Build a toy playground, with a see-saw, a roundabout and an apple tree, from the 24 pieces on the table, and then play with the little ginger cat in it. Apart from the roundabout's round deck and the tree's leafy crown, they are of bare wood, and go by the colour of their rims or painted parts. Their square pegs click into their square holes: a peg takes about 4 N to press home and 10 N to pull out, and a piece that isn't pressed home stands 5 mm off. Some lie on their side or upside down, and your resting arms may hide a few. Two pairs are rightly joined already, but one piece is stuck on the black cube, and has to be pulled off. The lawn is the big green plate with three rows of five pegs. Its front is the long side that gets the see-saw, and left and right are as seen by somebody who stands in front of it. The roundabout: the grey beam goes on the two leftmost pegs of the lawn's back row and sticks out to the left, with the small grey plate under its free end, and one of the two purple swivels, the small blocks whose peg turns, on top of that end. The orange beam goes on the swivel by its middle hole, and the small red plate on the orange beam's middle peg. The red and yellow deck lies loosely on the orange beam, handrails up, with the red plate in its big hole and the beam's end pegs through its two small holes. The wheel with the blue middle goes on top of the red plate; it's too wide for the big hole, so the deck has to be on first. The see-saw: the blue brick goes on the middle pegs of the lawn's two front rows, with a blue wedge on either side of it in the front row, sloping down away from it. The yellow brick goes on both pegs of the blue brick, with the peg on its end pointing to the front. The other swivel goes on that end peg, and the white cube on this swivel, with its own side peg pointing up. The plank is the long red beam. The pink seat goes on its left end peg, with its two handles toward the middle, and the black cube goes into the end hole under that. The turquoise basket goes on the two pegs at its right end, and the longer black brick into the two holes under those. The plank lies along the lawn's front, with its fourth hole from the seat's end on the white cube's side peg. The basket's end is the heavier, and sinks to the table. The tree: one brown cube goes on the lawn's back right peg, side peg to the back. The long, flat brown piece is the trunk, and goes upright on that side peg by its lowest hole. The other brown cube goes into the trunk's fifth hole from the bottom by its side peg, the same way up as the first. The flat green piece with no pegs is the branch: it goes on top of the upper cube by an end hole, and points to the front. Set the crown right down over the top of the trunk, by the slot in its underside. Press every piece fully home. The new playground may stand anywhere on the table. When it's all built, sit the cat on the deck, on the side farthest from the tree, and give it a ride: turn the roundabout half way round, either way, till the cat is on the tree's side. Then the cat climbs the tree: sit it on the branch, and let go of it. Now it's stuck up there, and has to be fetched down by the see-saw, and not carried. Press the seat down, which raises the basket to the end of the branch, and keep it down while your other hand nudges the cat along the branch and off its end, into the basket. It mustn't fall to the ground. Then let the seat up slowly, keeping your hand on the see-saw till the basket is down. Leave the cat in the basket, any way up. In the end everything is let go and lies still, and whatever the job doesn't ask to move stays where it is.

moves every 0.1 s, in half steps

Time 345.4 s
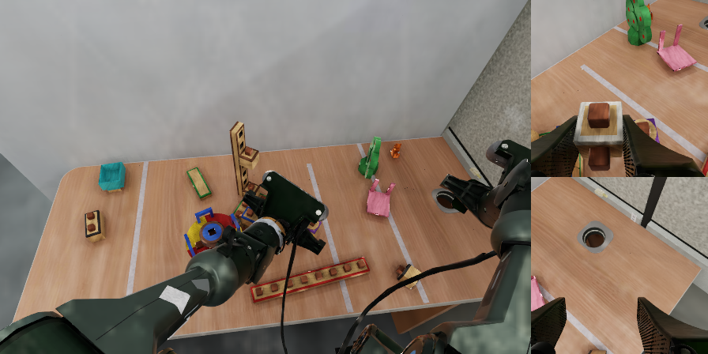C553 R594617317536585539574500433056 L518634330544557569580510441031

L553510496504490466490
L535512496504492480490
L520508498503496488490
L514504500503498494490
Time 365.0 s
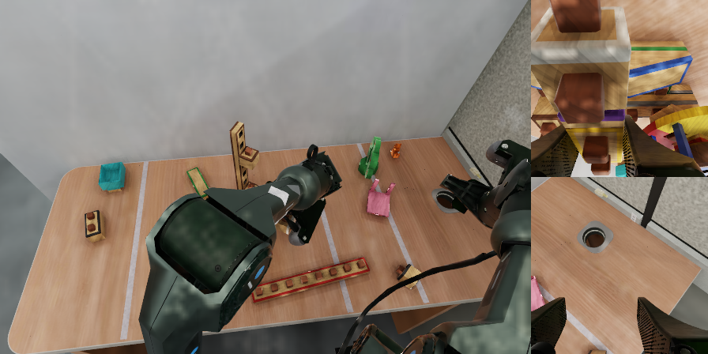C553 R594617317536585539574500433056 L494645334453585522455498411031

L494504503
L497502506
L501502506
L504500504502504496490
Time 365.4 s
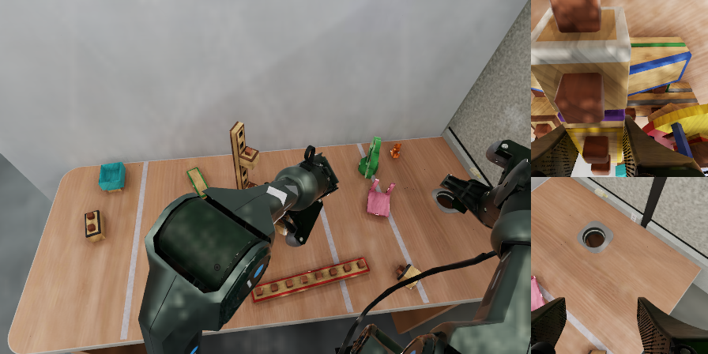C553 R594617317536585539574500433056 L493646334452585522454497411031

L504500504
L506500505
L504500504
L504500502
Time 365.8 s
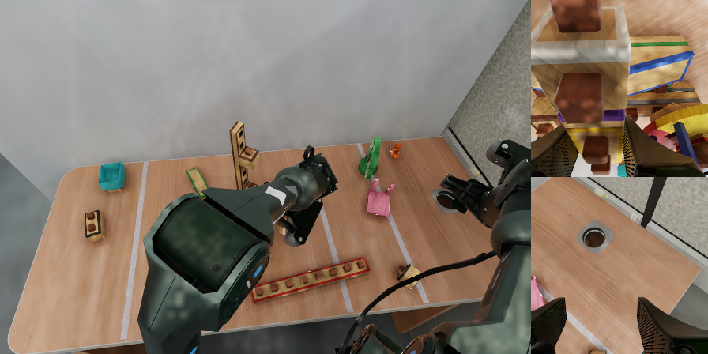C553 R594617317536585539574500433056 L493646334453585523453498412031

hold
hold
hold
hold
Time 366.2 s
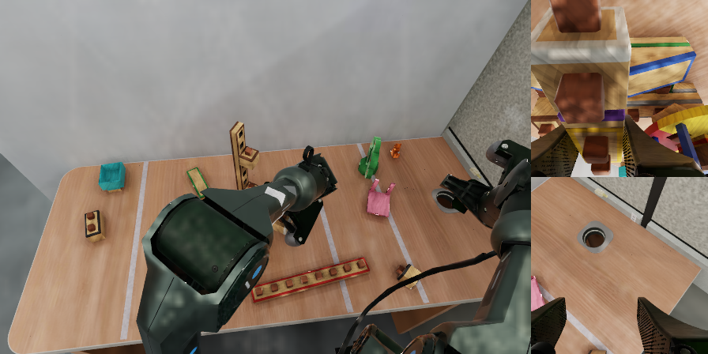C553 R594617317536585539574500433056 L493646335454586523453499412031

hold
hold
hold
hold
L500498500
L500498500500498500490
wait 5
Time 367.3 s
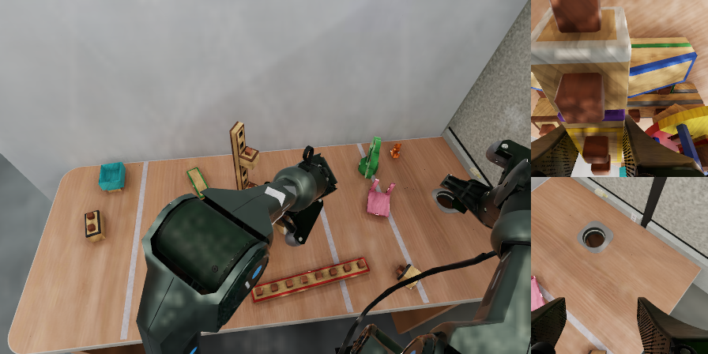C553 R594617317536585539574500433056 L493646335454586524453499412031

L502500500
hold
L502502500
L502506500
L502508498
L502510498498498498490
L504512496
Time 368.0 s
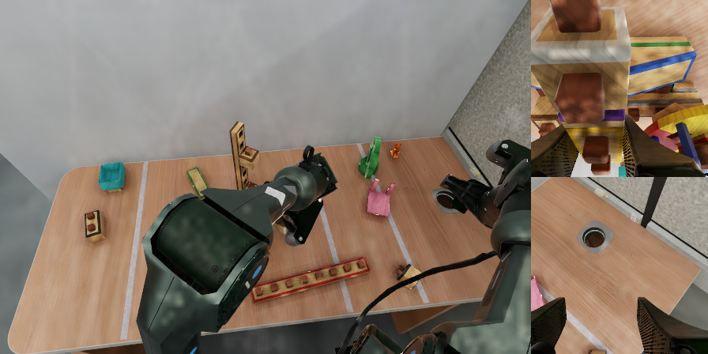C553 R594617317536585539574500433056 L493646335454586523453499412031

L504512496
L504510498
L502510498
L502510498
L502510498
L502510498
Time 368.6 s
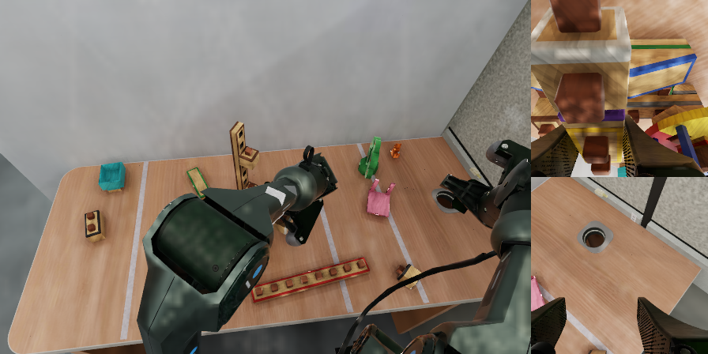C553 R594617317536585539574500433056 L493647335454586523454499411031

L502508498
L500506498
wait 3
L500506496
L500512496
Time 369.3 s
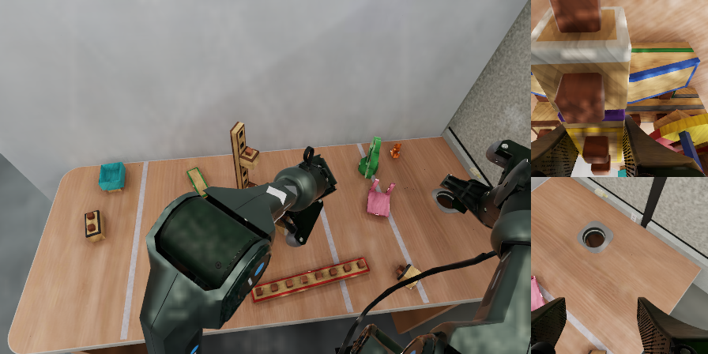C553 R594617317536585539574500433056 L493648335454586523454499411031

L503516494498500498490
L503522494
L503526492
L503532490496498498490
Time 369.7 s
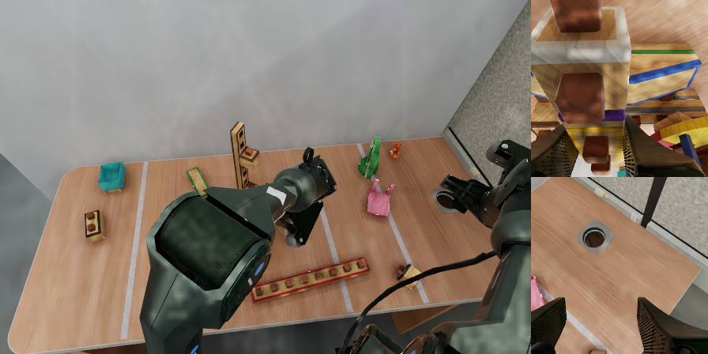C553 R594617317536585539574500433056 L493648335455586523454500411031

L503536490
L503540488494498497490
L503538488494498497490
L504534486494498497490
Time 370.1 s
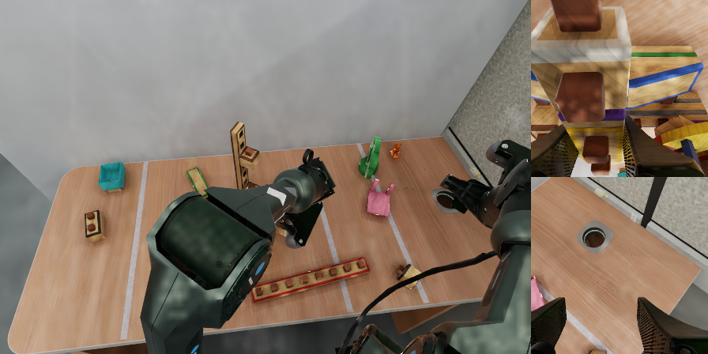C553 R594617317536585539574500433056 L493649335455586523454500411031

L503532490494498499490
L505532492494498499490
L503522494496498500490
L500512496498498500490
L498504498500500502490
L498496500
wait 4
R511500491500504500500 L500498500502500502520
R520500482500510500500 L500498500502500502520
R536498464500520500500 L504484498504500498517
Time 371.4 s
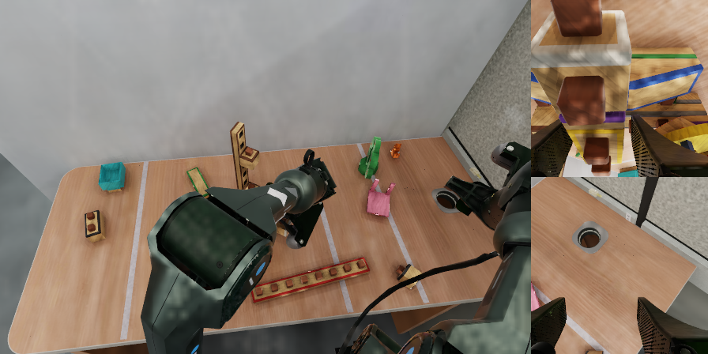C553 R596617315537585538572500430056 L494649334455586524454500411047

R548498451500526500500 L506470497507500495500
R548498445500528500500 L515440492514498485500
R546498447500528500500 L523416488520494480500
R535498458500522500500 L536408484524476464505
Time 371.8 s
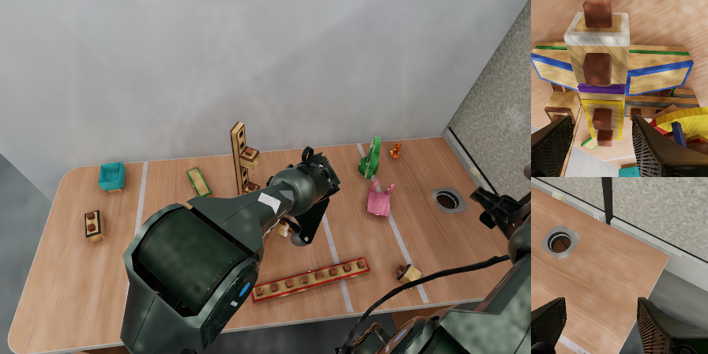C553 R604617306542585532560500420056 L497641333461588529456510411049

R526498465500516500500 L546408483528460451505
R519496476500510500500 L558428484522444442500
R512496483500508500500 L564446483514436441500
R507496493 L569474479504430446500
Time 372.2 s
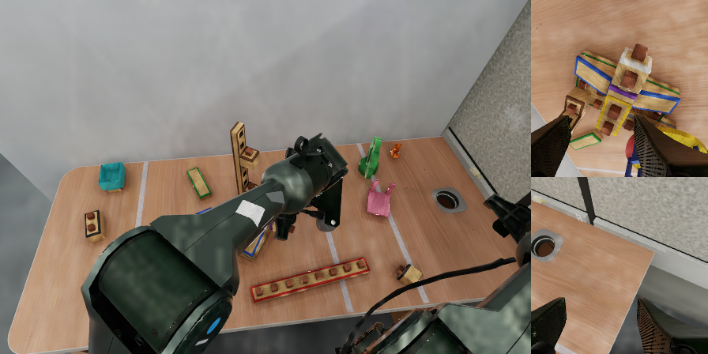C553 R606617302544585529555500416056 L506631330478593529490527404051

R502496498 L571490478495426449500
L573504478489422455500
L575516478484420458500
L575522476480420462500
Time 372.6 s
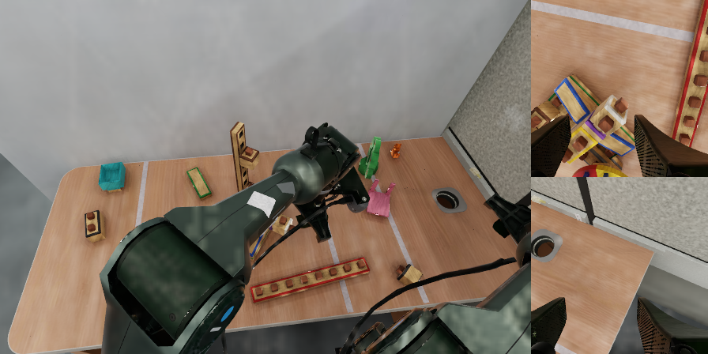C553 R607617302544585529555500416056 L518633326491598516537518409051

L577524476478420463500
L577526476476420465500
L579526478475420467500
L579526478473420471500
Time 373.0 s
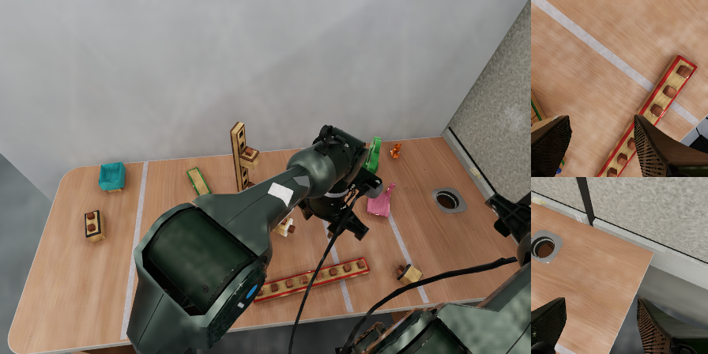C553 R607616302545585529555500416056 L529639321504600500575497434051

L581524481471420473500
L582522483469420474500
L584520483466420478500
L582516485464420482500
